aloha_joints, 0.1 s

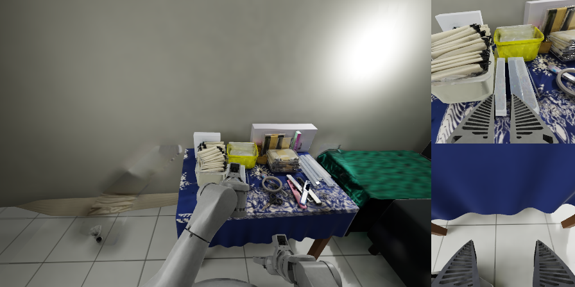R joints -68 1 0 -102 0 -55 1, 416 -217 -218, 49 2 -87, 0 -100 -3, 119. L joints 41 -8 32 -103 -25 61 45, 605 -51 55, 76 -6 -65, -13 -99 -6, 32. Base. Camera 41 26 633, 85 -1 -53, -2 -100 0
[0.715, -0.144, 0.557, -1.804, -0.437, 1.068, 0.792, 0.26, -1.195, 0.019, 0.003, -1.788, -0.003, -0.957, 0.017, 0.99, 0.000, 0.000, 0.000]

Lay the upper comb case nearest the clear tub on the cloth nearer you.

[0.715, -0.137, 0.555, -1.810, -0.437, 1.073, 0.792, 0.28, -1.195, 0.019, 0.003, -1.788, -0.003, -0.957, 0.017, 0.99, 0.000, 0.000, 0.000]
